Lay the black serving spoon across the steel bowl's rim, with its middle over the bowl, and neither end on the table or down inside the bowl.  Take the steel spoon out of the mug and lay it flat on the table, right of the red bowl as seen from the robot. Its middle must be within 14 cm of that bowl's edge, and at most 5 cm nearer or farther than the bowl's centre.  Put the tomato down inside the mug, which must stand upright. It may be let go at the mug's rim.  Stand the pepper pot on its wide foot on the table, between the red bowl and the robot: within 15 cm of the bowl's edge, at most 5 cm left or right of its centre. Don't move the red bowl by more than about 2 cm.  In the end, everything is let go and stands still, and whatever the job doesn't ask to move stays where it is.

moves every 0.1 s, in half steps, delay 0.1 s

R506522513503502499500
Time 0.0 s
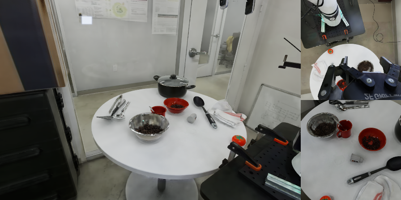C525 R560494375496595470405487471088e630428297

R514544526
R525584554507506498500
R536616575510508497500
R545640590510508497500
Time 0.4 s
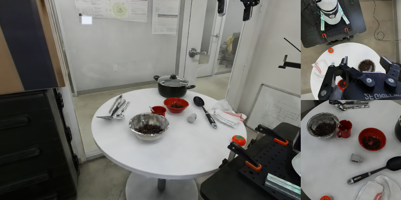C525 R561502380495596472404488474088e629428299

R550650594510508495500
R550652594510506495492
R550652594512506496492
R548652593512506496490
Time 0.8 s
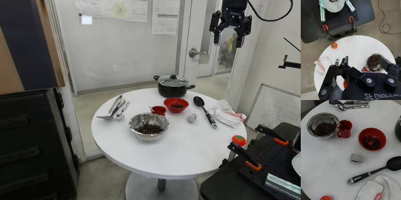C525 R568525393496597478403491479079e625425306

R548652593512506496500
R548652593512506496491
R548652595510506495500
R548654595510506495492
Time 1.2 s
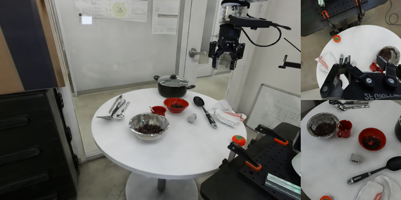C525 R574547406496599484402493483070e618424320

R548656595510506495495
R548658595511506493485
R546660594511506493488
R543662597511506493492
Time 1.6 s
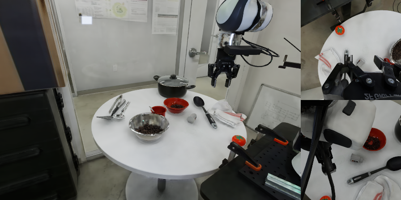C525 R581570417497599490401496488053e609427340

R541662601510508495500
R538666598510508495500
R534668596510508497500
R524644578509506499500
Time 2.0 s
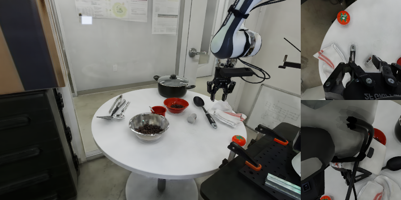C525 R587592429500600496400500492053e602437361

R515620561506504500500
R503582544506504500500
R497552535506502502500
R492524527
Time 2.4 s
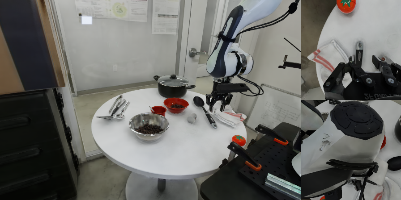C525 R590608434502600498400502494053e597447374

R492508522
R493500519
R494496515
R495498513
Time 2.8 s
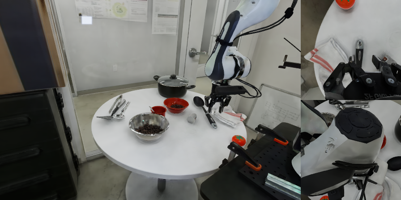C525 R590610435502600499400502494053e597449376

R496498511
R498498510
R500500506
hold
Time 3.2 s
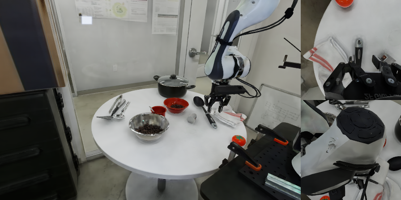C525 R589609437500600500400500495053e597450376

hold
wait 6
R502520501
R506542502
R506558502
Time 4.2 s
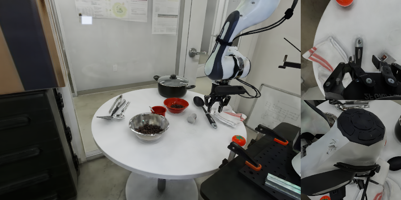C525 R589611437500600500400500494053e597451378

R507568503
R505566504
R502562505
R500552506
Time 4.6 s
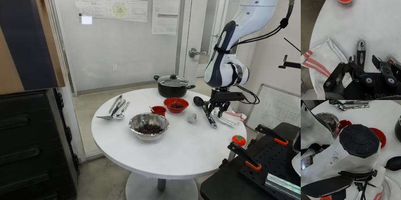C525 R591620436500600500400500494053e597457383

R500544506
R500534506
R500526506
R499516504
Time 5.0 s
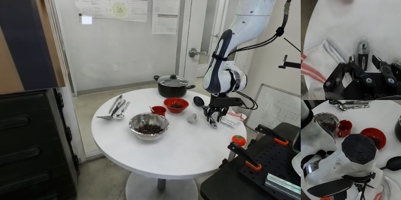C525 R591626436500600500400500494053e596462386

R499508504
hold
hold
hold
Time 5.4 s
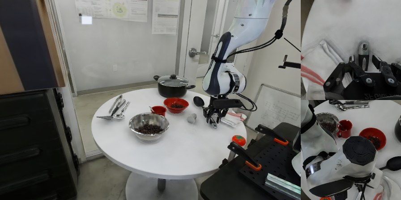C525 R590627437500600500400500494053e596464387

hold
R500498500500502500460
R500498500500502500460
R500498500500500500460
R500498500500500500460
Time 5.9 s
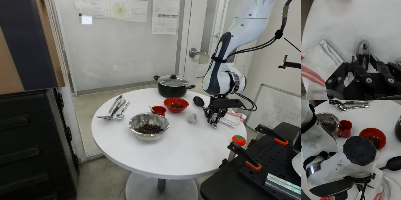C525 R590627437500600500400500495030e596464387

R500498500500500500470
R500498500500500500470
R500498500500500500471
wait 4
R491474496500496500490
R481448495500494500490
R463402484500480500490
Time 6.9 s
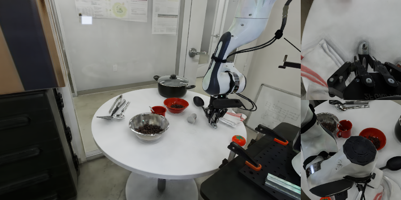C525 R590626438500600500400500494030e596461385

R450362468498470499490
R432336442496460499490
R423324422495456496490
R414330404495452496490
